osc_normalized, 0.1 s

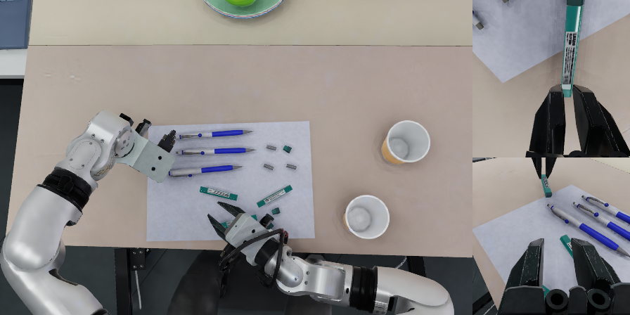R 214 47 56, 57 76 -31, 80 -60 0, 23. L 313 206 35, 0 7 -100, -89 46 3, 9. Camera 164 -25 864, 18 5 -98, 3 -100 -5

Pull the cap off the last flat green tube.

[0.000, 0.000, 0.000, 0.000, 0.000, 0.000, 0.42, -0.035, -0.066, 0.013, -0.002, 0.007, -0.019, 1.00]
